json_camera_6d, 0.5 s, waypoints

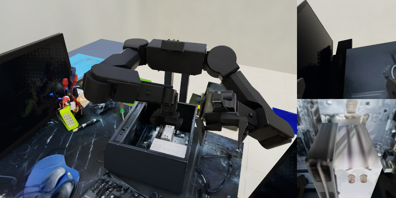R 78 145 861, -5 93 35, 95 16 -28, 92. L 203 127 541, -32 74 -59, -87 2 49, 99. Base. Camera 744, 0 -83 -56
{"right": {"position": [0.078, 0.145, 0.861], "rotation": [0.320, -0.321, 0.891, 0.946, 0.160, -0.282], "gripper": 0.092}, "left": {"position": [0.203, 0.127, 0.541], "rotation": [-0.378, -0.668, -0.642, -0.870, 0.020, 0.492], "gripper": 0.099}, "base": [0.000, 0.000, 0.000]}

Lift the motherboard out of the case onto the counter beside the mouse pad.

{"right": {"position": [0.077, 0.165, 0.877], "rotation": [0.324, -0.332, 0.886, 0.944, 0.169, -0.283], "gripper": 0.046}, "left": {"position": [0.203, 0.127, 0.541], "rotation": [-0.379, -0.667, -0.641, -0.870, 0.020, 0.493], "gripper": 0.099}, "base": [0.000, 0.000, 0.000]}
